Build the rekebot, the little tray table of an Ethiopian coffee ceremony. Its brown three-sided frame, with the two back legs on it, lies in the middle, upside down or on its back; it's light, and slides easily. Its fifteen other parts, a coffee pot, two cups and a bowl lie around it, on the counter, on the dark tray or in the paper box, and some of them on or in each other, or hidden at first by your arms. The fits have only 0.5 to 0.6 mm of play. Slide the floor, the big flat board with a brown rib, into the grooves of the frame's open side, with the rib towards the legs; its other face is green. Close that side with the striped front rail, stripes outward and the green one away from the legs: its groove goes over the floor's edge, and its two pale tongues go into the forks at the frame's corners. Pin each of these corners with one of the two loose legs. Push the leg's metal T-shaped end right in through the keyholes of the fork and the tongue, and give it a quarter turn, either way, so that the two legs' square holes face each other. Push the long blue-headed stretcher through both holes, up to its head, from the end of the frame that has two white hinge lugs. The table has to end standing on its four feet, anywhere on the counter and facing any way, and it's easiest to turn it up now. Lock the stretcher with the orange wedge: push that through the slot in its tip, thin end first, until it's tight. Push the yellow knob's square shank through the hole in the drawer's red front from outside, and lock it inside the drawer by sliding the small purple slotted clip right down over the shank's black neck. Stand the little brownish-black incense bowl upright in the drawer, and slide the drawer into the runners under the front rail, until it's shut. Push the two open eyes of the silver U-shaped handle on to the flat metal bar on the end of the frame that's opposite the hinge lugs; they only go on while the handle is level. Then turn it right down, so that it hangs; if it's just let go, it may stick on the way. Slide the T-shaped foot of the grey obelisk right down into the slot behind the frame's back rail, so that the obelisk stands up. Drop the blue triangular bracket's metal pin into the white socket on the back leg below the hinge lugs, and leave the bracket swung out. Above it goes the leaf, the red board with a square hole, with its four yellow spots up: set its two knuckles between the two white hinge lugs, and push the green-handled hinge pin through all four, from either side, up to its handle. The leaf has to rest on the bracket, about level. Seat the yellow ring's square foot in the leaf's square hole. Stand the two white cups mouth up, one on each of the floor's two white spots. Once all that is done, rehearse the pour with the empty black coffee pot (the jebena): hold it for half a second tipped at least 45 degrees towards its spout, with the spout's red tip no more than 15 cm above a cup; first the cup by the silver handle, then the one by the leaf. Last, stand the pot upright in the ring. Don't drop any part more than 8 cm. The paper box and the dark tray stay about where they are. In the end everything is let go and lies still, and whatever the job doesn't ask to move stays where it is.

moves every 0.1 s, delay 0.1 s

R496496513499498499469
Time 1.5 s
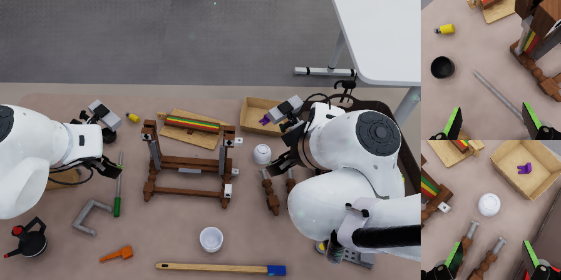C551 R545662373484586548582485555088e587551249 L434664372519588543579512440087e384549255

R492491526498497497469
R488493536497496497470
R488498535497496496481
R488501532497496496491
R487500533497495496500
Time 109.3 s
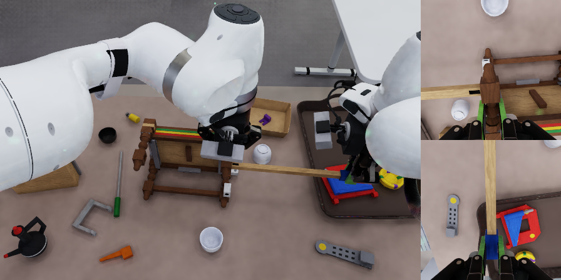C551 R574647349500600501511499599019e608555234 L508647365499600503401499511021e422563281

R494500501
R492500502
R491501502
R492501502
R493501502
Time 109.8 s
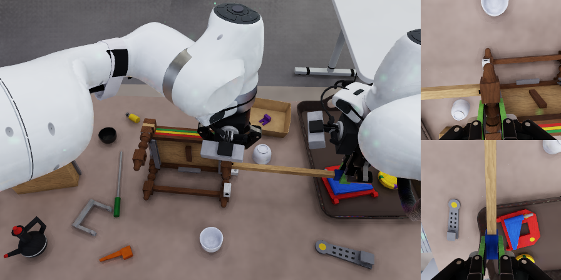C551 R571647349500600501511499599019e607555235 L508647365499600503401499511021e422563281

R496500502
R498501502
hold
hold
hold
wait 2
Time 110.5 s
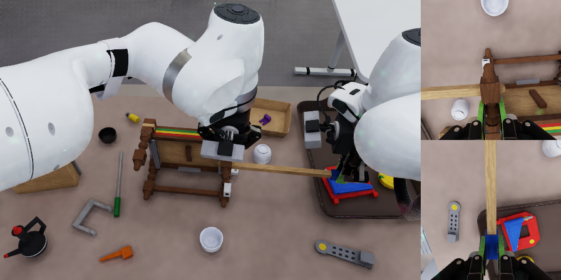C551 R570648349500600501511499599019e607554236 L508647365499600503401499511021e422563281

hold
L500500499500500500516
L500500499500500500516
L500500499500500500516
L500500499500500500510
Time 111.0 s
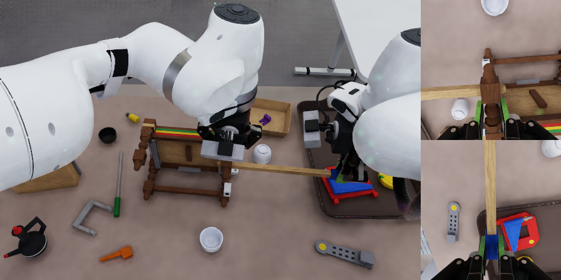C551 R570648350500600501511499599019e606554236 L508647365500600503401499511032e422563281

hold
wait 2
L500494500
L500488499
L499482499
L499480499
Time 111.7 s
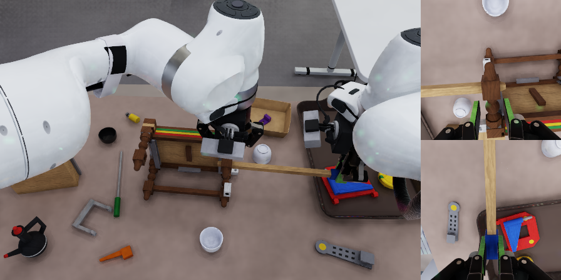C551 R570648350500600501511499599019e606554236 L508644364500600503401500511038e421563280

L487478501
L475476502
L464484502
L463494502499500500500
L469503502
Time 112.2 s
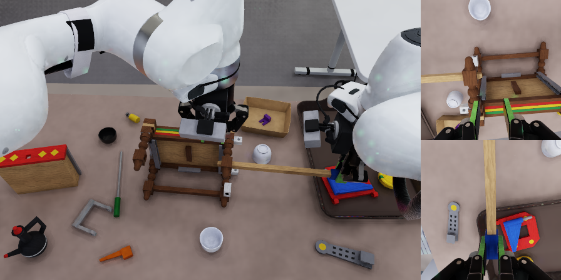C551 R570648350500600501511499599019e606554236 L498634365500600502401499510038e414558278

L470500503
L467497502499501500500
L468498502
L468499503
L468499502
